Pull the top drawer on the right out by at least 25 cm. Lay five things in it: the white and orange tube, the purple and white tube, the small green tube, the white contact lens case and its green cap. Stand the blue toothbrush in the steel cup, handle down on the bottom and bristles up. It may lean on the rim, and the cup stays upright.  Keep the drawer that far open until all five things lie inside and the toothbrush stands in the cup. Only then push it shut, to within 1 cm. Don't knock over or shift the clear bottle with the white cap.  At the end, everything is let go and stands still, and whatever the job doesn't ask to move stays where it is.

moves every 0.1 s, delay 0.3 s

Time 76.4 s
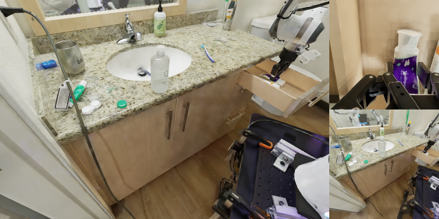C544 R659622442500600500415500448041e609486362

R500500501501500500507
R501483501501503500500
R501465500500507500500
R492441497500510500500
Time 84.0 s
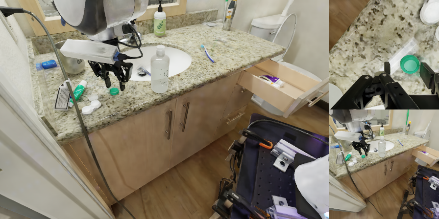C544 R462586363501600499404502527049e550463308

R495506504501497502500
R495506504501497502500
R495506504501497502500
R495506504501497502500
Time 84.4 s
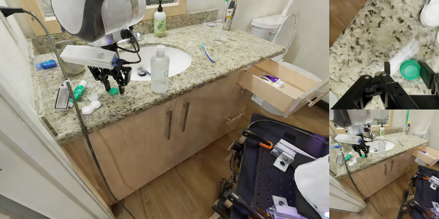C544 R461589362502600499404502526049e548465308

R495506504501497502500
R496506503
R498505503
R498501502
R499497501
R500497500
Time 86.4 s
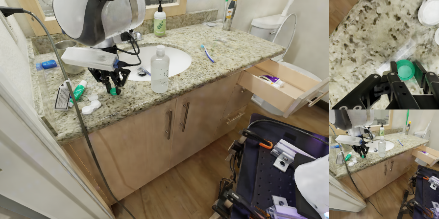C544 R460590364500600500403500524031e548466308

R502499499
R502499499
R502500499
R502500499
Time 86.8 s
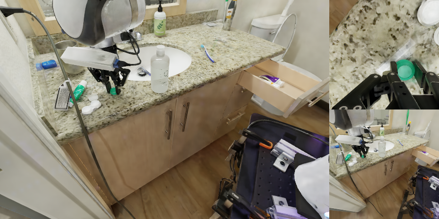C544 R459590364500600500403500524031e548466308

R502500499
hold
hold
hold
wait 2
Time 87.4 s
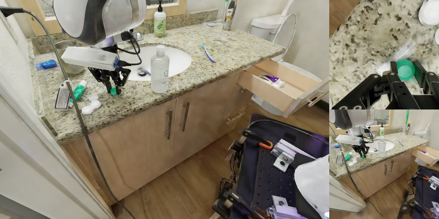C544 R460590363500600500403500524031e548465308

R505485509
R510470517500501499490
R521453533500502499490
R532442546499503499490
R541440557499504499490
R547443562499504498490
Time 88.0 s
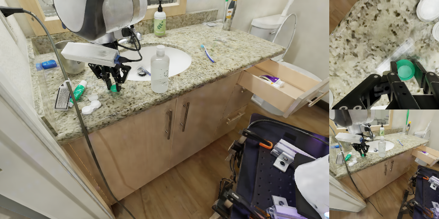C544 R461586366499600500403499525031e550464309

R553453561500504498490
R557461559500504497490
R565472553500505497490
R572480548500505497490
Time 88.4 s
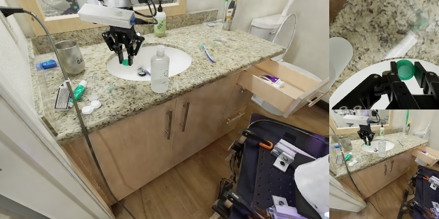C544 R472569382498600500404498529031e558457311

R580488542500505497490
R585491536500505497490
R587494532500504497490
R587495529500504498490
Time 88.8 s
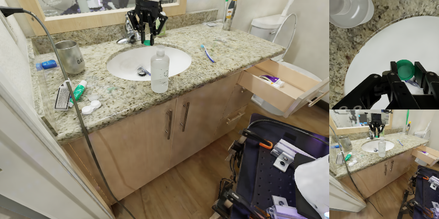C544 R494559402498600500407498536031e568452315

R587498527501504499490
R587499527502504499490
R587502527502504499490
R587503526502504499490
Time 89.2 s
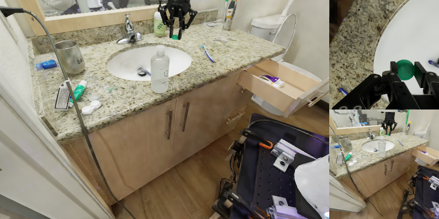C544 R517558410499600498409500541031e576449316

R587504526502504499490
R587505526503504499490
R587507525503504499490
R586509524503505499490
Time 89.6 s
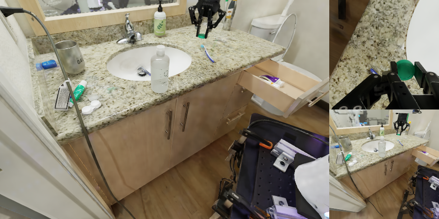C544 R544559418499600497411500546031e584446316

R586512522502505499490
R585514521502505499490
R584519519502505499490
R583524518502505499490
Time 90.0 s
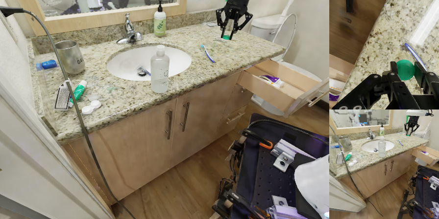C544 R571562424499600498414500551031e590445318

R582533514502505499490
R582539511502506498490
R577548504502506498490
R573554498501505497490
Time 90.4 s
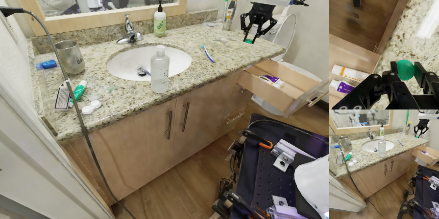C544 R597567426498600498417499556031e595445321

R564560493501505497490
R557563491501504497490
R547565493501503497490
R540567495501503498490
